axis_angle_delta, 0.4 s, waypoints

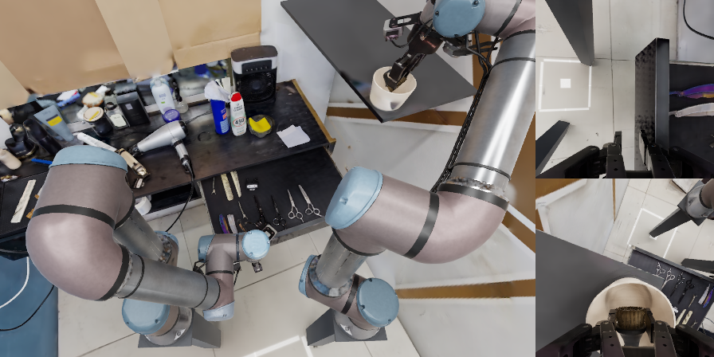R 509 -377 513, 10 9 -99, -64 76 1, 39. L 209 37 -17, 22 7 -97, 92 31 23, 25. Camera -134 -2 1035, 54 -2 -84, -3 -100 1

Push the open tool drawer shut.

right position: 0.0 0.0 -1.9; rotation: -0.56 0.73 -0.39 0.1; gripper: 0.0
left position: 3.5 1.2 0.0; rotation: -0.49 -0.82 -0.28 0.1; gripper: 2.5
